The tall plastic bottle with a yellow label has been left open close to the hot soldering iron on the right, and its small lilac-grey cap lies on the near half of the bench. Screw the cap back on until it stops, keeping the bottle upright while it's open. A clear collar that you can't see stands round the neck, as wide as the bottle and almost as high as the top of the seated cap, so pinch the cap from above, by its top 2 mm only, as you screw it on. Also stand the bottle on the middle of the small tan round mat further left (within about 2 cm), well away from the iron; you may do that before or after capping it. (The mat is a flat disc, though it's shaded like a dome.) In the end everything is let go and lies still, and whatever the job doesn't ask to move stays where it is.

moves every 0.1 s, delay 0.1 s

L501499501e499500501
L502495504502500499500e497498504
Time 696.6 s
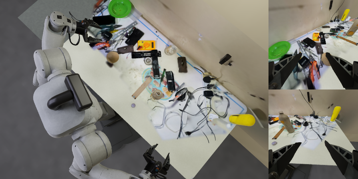C580 R545736206554557562575500434082e436720188 L452737382580560507507501400083e377719305

L505488508504501499500e495496509
L507483511505502499500e492494515
L511476514506502498500e490492521
L514471516507503497500e488489524
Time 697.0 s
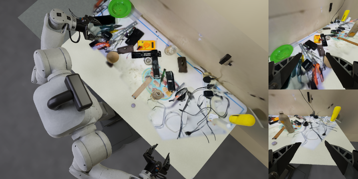C580 R545736206554557562575500434082e436720188 L455730386582557509506507400083e374717311

L518466516508504497500e487486529
L522462515509504497500e486483533
L526459513509505497500e487479536
L531456508509506497500e488475539
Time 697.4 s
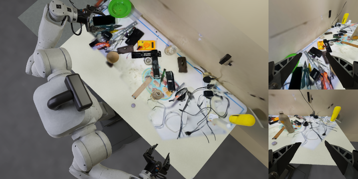C580 R545736206554557562575500434082e436720188 L462716392585551511503517402083e370712321

L535454504508507496500e490471542
L540454497507508496500e493468544
L544455492506509497500e497464546
L547458484504510498500e502460547
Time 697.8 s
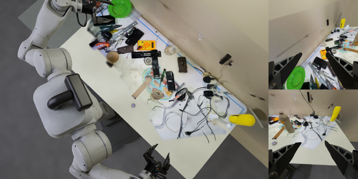C580 R545736206554557562575500434082e436720188 L477697393590543508496527404083e367700337

L550462477503510499500e507457547
L552467470502510500500e513455545
L553473462500510501500e519453544
L553481455499510503500e525452541
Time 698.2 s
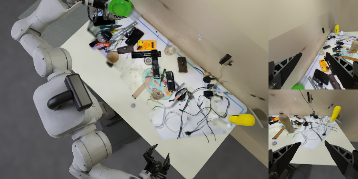C580 R545736206554557562575500434082e436720188 L500679382592540496483529406083e372681357

L551490449498510506500e532451538
L548499443497510508500e539451534
L545508439497510509500e544453529
L540517435497509511500e550455524
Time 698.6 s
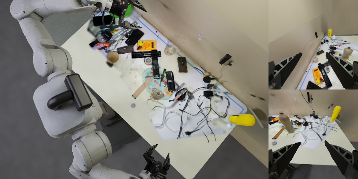C580 R545736206554557562575500434082e436720188 L518676364588546485472524407083e383664370

L533528432497508514500e555458519
L525533431499508516500e558460513
L517536431501507517500e561464507
L509544431501507518500e562469501
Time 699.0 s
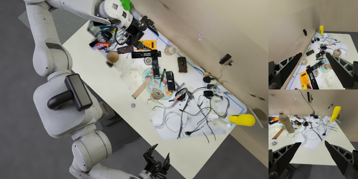C580 R545736206554557562575500434082e436720188 L530686338576561475460513409083e404648377

L499549433502507519500e562473495
L490552437504506519500e562478490
L482552441506506519500e560482485
L474552445507507520500e558486481
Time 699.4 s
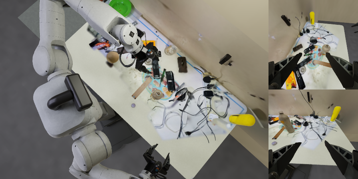C580 R545736206554557562575500434082e436720188 L530704312556578473452504413083e429638374

L468550451508507519500e555490478
L465546458509507517500e551494475
L461542463510507517500e547497474
L459538469510507516500e543499473
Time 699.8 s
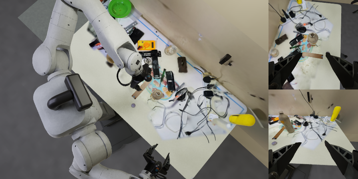C580 R545736206554557562575500434082e436720188 L515726293528594481444500417083e452634364

L460533473509507514500e537500473
L461529480509507512500e532501474
L463524484509507511500e528503475
L467520488508506509500e523503477
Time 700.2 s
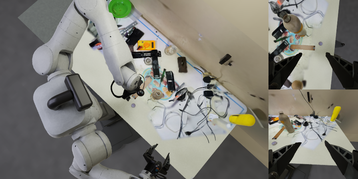C580 R545736206554557562575500434082e436720188 L502736285512599490438499422083e464634355

L473515490507506507500e519503480
L477512494506505506500e514503484
L483508496504503505500e510503489
L490505497502502503500e505502494
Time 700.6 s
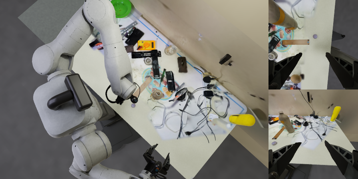C580 R545736206554557562575500434082e436720188 L491741282501600499433500426083e471635348

L497502499e502501498
hold
hold
hold
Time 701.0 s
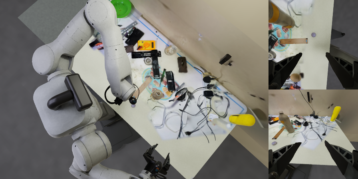C580 R545736206554557562575500434082e436720188 L490742281500600500432500427083e473636346

hold
L504509496500500500493
L507518492500500500493
L511530485500500500484e520510474
L515539481500500500487e524512465
L517542482501501500481
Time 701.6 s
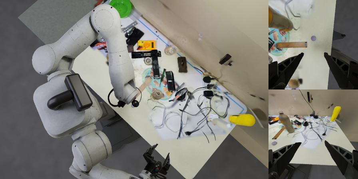C580 R545736206554557562575500434082e436720188 L494751277500600499432500427069e478639341

L515542481501500501487
L510538484500500501488e516517467
L506535488500500501494e512509468
L504525498
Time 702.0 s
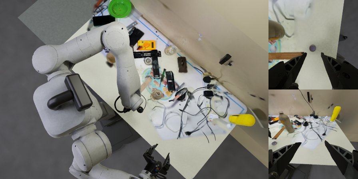C580 R545736206554557562575500434082e436720188 L500766270500600499432499426051e485647329

L500519499
L498512499e503497486
L498507499e502491484
L502502502
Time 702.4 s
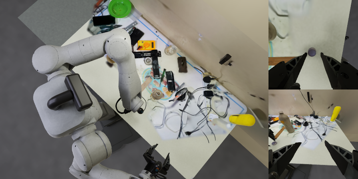C580 R545736206554557562575500434082e436720188 L500773269499600500432499426049e487649322

L502500502
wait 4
L500501500
hold
Re495493491
Re495493491 Le500497496
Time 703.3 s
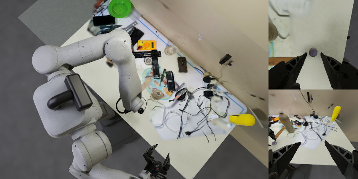C580 R545736207554556562575500434082e436720188 L501774270500600500432500427049e487648320

R497504512500498500500 L500501499499500500495e500496494
R496504525502496499500 L501500500500501500495
R494506543504493498500e492497501 L501495501501501500490
R494507555505491497500e492497501 L501490501500500500490
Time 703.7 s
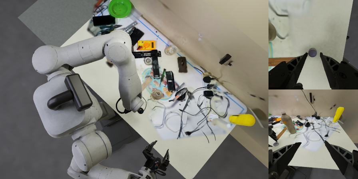C580 R544737213553554565578500437082e434719188 L501774270499600500432500427044e487646319

R489510561505489498500 L500478502500500499490
R490509561506489497500 L501469504500500499490
R492507561506490497500 L502458510500499499490
R492507561506490497500 L503452517500498499490
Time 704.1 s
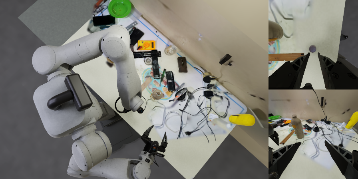C580 R541741237545548576586501449082e433719191 L500764271499600500432499427030e484639322

R492506561506490496500 L504447524500497499490
R492507561506490497500 L505445528500497499490
R492507560506490498500 L505444529500496499490
R493508560506490497500 L505443528500496498492
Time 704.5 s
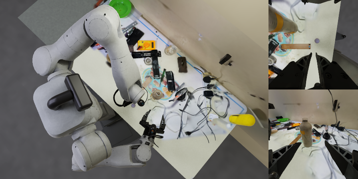C580 R537744261535540585592500462082e436723197 L500744280498600500434499424016e474624331

R500510553504494498500 L505445529500497498493
R506512548503497499500 L504447531500497498495
R508510538 L504456536499498498495e458477520
R507509530 L504465539e460483520
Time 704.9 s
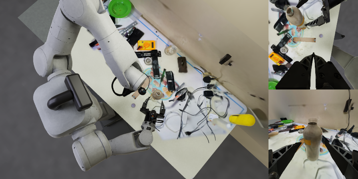C580 R538749281530535589595500468082e441727203 L500724292499600500437499422002e459613341

R506506519 L503478535
R504503513 L502487524
R503501506 L500495511e491496502
R501500503 L500498503e497494495
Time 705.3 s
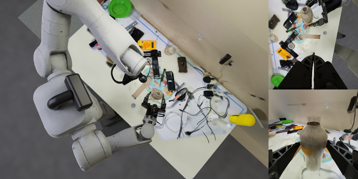C580 R540751288529534589595500469082e444729206 L501716304500600499438499422000e449609348

L501499502
hold
hold
hold
R500500500500500500460
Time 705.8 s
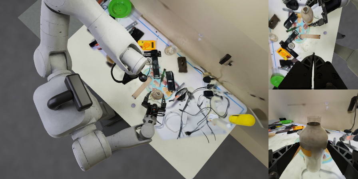C580 R540751289529534589595500469082e445729207 L501715304500600499438500422000e448608347

R500500500500500500460
R500500500500500500460
R500500500500500500460
R500500500500500500460
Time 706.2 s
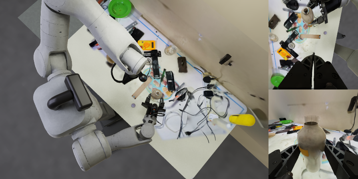C580 R540751289529534589595500469059e445729207 L501715304500600499438500422000e448608347

R500500500500500500460
R500496500 L499507494500500500508
R500493500 L499515487500500500508
R500489500500494500490 L496530476501502501518e525494466
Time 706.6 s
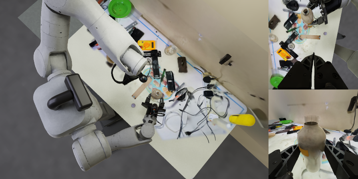C580 R540750289530534589595500469058e446729206 L502717303501600499438500421003e450608345

R500488500500489500490 L495540468501504501514e534498457
R504491499500485499490 L493545466502505502521
R502495500500481500490 L493546464501504501515
R504497500499479500490 L494547462500504501521
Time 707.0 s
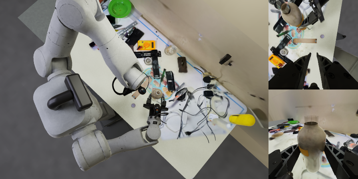C580 R539747289509534594599501490058e459729203 L501734288501600500435501424030e464611329

R504496500499479499490 L493547463501504502514
R504496500500480499490e555488483 L495548468500503502511
R503496501500480500490e555484484 L497548472500502501505
R502500499499484500490 L498548479
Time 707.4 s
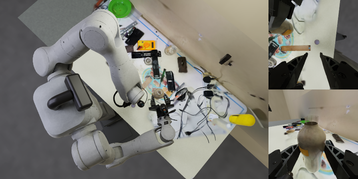C580 R540745289485533593599500516058e476728198 L501751276501600500432500427046e477621319

R502499500500489500490 L498547481e525550495
R501500500500495500490e517490490 L498541487e519547505
Re511489483 L495535489
R499502498 L497524495
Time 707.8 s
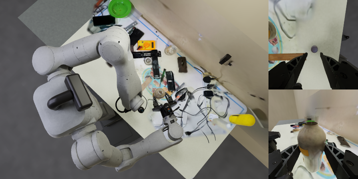C580 R541745290473533590596500529058e487723196 L501767270501600500432501427047e485637316

L498517498
L499510499
Re508489485 L498506500e502509506
Re508489485 L499502500e501506507
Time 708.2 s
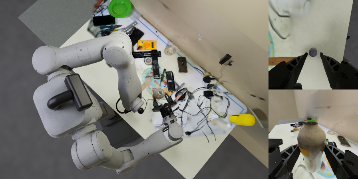C580 R541745290473533590596500529058e488722193 L501773270500600500432500427047e487643315

R499502498
hold
hold
hold
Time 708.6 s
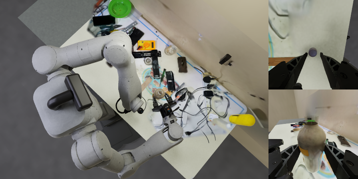C580 R540745289473534590596500529058e490720190 L501774270500600500432500427047e487644316

hold
L500500500500500500495
L500500500500500500495
L500500500500500500490
L500500500500500500490
L500500500500500500490
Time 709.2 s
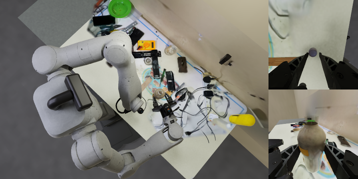C580 R540745289473534590596500529058e490720190 L501774270500600500432500427038e487645316

L500500500500500500490
L500500500500500500490
L500500500500500500490
L500500500500500500490
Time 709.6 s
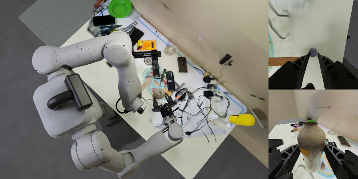C580 R540745289473534590596500529058e490720190 L501774270500600500432500427028e487645316

L500500499500500500490
L498501499499500501490
L498501498499500501490
L497501498499500501491
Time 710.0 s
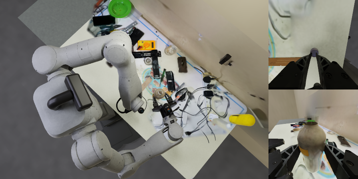C580 R540745289473534590596500529058e490720190 L502774270501600500432501427017e487645316

L496501498500500501493
L495501497500500501493
L495501497499500501494
L494501497499501501495
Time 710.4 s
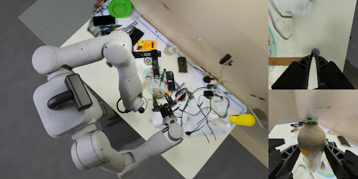C580 R540745289473534590596500529058e490720190 L503774271501600501432502427010e487645316

L494501496499501502495
L496500498
L496501498
L497501498
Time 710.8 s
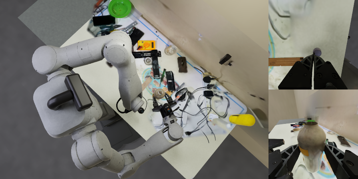C580 R540745289473534590596500529058e490720190 L502774270500600500432500427000e487645316

L498500499
L498500499
L498500499
L498500499
L498500499
L498500499
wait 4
L500499500500500500512
L500497500500500500512
L498497498500500499540
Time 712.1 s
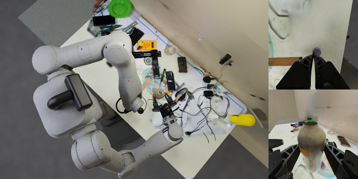C580 R540745289473534590596500529058e490720190 L500773270499600500431499427007e487644316

L497498496500499499534
L496499494500500499520
L497500494
L499501497
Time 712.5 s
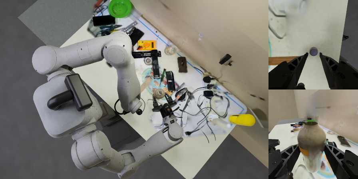C580 R540745289473534590596500529058e490720190 L498773268500600500432499427043e487644315

hold
L502503500
L503504501
L503503501
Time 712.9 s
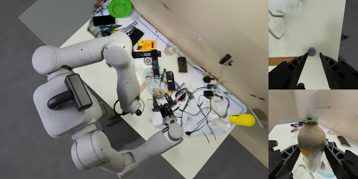C580 R540745289473534590596500529058e490720190 L498773267500600499431499427043e487645315

L503502501
L503501501
L503501502
L503501502
L503500501
L503500501
L503500501
L503500501
L503500501
L503500501
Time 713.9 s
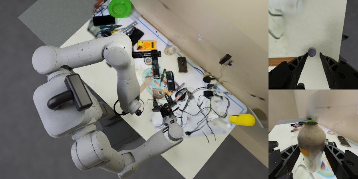C580 R540745289473534590596500529058e490720190 L498774267500600500431500427043e487645315

L502500501
hold
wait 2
L500500500500499500495
L500500500500499500495
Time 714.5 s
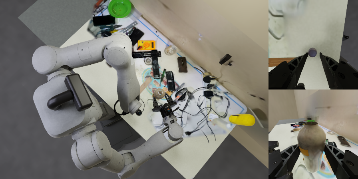C580 R540745289473534590596500529058e490720190 L498774267500600500432500427042e487645315

L500500500500500501490
L500500500500500501490
L499500499500500500490
L498500499500500500490
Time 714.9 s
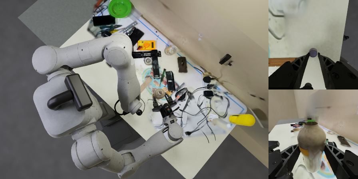C580 R540745289473534590596500529058e490720190 L499774267500600500432500427031e487645315

L498500500500500500490
L498500500500500501495
L498500499500500501495
L498500499500500501495
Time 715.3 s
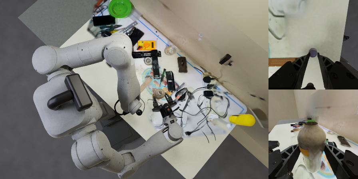C580 R540745289473534590596500529058e490720190 L499774267500600500432500427029e487645315

L499500499500500500505
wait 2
L499495499
L499490499
L500477501
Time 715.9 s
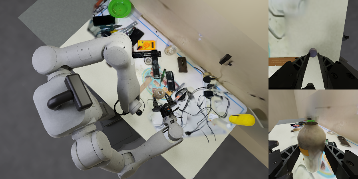C580 R540745289473534590596500529058e490719190 L498773267500600500432500427029e487644315

Re507492490 L501467504
Re508490488 L503455511500499500500
R500502499 L503449518500498499500e480465530
L504444523500497499500e474462535
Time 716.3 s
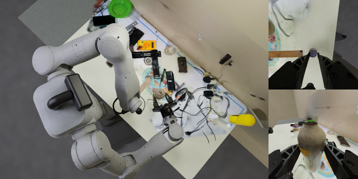C580 R541745289473534590596500529058e492717187 L498759270499600500432500426029e483634320

L502442525499496499500
L504441525499496498500
Re505493493 L504441526500496499500
R492500503e501494490 L505446530500497499500
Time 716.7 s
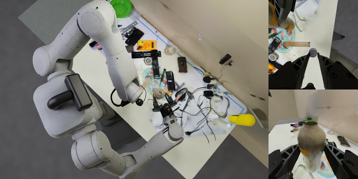C580 R541745289473534590596500529058e492717187 L497737280499600500436499423029e470619333

R485502505499501500490 L507450535499497498500
R469502512499502501490 L508462542e459484529
R458502516499502500490 L509471547e463493529
R451500518500502500490 L506481540
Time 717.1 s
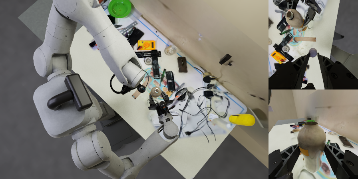C580 R533745293476535591597500526058e488716183 L500720295500600500437500422029e455611344

R449500519501503501490 L505487526
R450500519500502501490 L502494511e491493499
R451500519500502501490 L501498503e496488489
R463499514e474506501 L500499502
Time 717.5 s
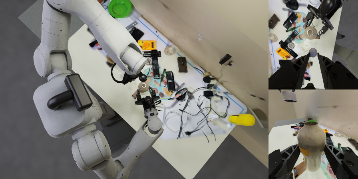C580 R515745301480535592598499522058e477718180 L501716304500600499438499421029e448610349

R472500509e479505502
R488500504 Le499492490
R496500501 Le499492490
hold
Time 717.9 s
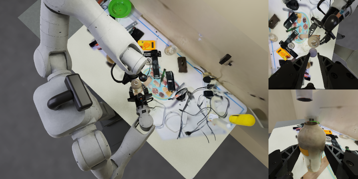C580 R506745304480534592598500522058e471720180 L501715304500600499438499421029e448608346

hold
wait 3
L503502496
L507505492
L510509488e515492473
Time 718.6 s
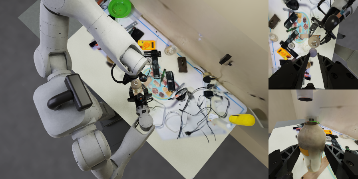C580 R506745304480534592598500521058e471720180 L502716304500600500438500421029e449606344

L512512485e518491467
L508512494
L503512498
L500509500e505497486
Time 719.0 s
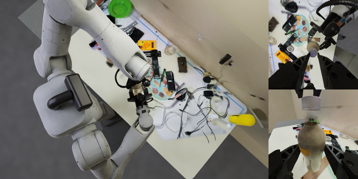C580 R506745304480534592598500521058e471720180 L505721299501600500438500421029e454604334

L500506499e503494482
L501502501
hold
hold
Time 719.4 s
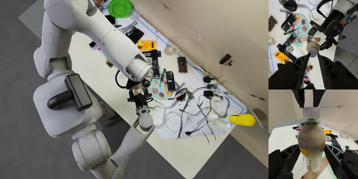C580 R506745304480534592598500521058e471720180 L505722299500600500438500421029e455603331

hold
hold
L500502500
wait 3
L499507500
L500508500
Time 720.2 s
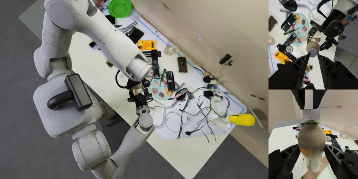C580 R506745304480534592598500521058e471720180 L506723299500600500438500421029e455604331

L499505500501503501500
R499498501 L499503500501506501500
R499498501 L499502500500512500500
R499497501 L499501500499516500500e499499500
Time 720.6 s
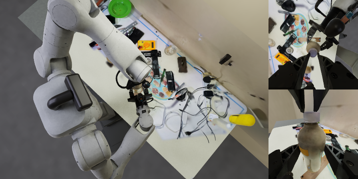C580 R506746304480535592598500521058e471720180 L506725299500600500431501428029e457605331

R499497501 L499500500499520500500e499498497
R499498501 L499500500501524500500
L499500500501525500500
L499500499500524500500
